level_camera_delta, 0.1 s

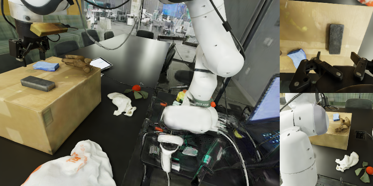R -409 258 545, -14 99 1, -20 -2 -98, 88. Camera 629, 8 53 84, 99 -14 0

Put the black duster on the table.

R516506489498499496500
